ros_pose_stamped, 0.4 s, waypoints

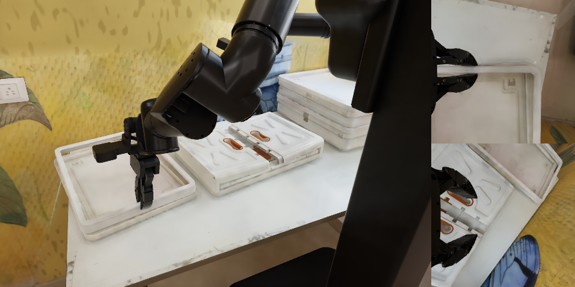R 435 125 211, 31 27 -91, 64 -77 0, 84. L 177 529 51, -2 14 -99, 99 14 0, 18. Camera -527 625 612, 80 -37 -48, -42 -91 0
right_pose: {position: {x: 0.4351, y: 0.1246, z: 0.2106}, orientation: {x: -0.919, y: -0.334, z: -0.197, w: 0.072}}
right_gripper: {position: 0.0840}
left_pose: {position: {x: 0.1772, y: 0.5290, z: 0.0514}, orientation: {x: -0.655, y: -0.753, z: -0.046, w: 0.052}}
left_gripper: {position: 0.0181}

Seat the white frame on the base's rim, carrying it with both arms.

right_pose: {position: {x: 0.4348, y: 0.1247, z: 0.2107}, orientation: {x: -0.919, y: -0.334, z: -0.198, w: 0.072}}
right_gripper: {position: 0.0838}
left_pose: {position: {x: 0.1764, y: 0.5281, z: 0.0920}, orientation: {x: -0.655, y: -0.753, z: -0.047, w: 0.052}}
left_gripper: {position: 0.0000}
